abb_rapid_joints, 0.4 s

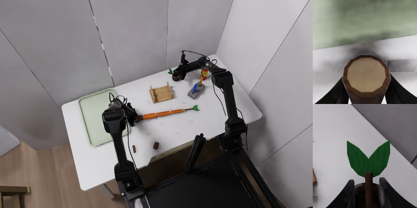R joints -8 145 -110 65 54 -105, 569 -222 63, 42 68 -60, 85 -53 0, 23. L joints -11 126 -73 -37 48 -63, 353 139 19, -9 -45 -89, 98 -18 -1, 34. Camera -333 279 1292, 49 -20 -85, -38 -92 -1
T_ROB_R: MoveAbsJ [-7.8,145.4,-110.0,65.2,53.6,-105.3], vmax, fine, tool0;
T_ROB_R: g_MoveTo 22.9;
T_ROB_L: MoveAbsJ [-10.9,125.5,-72.6,-37.3,48.2,-63.3], vmax, fine, tool0;
T_ROB_L: g_MoveTo 34.0;

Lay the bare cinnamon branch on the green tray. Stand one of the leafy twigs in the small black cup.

T_ROB_R: MoveAbsJ [-10.5,139.0,-103.4,63.0,56.1,-101.9], vmax, fine, tool0;
T_ROB_R: g_MoveTo 23.7;
T_ROB_L: g_MoveTo 22.6;
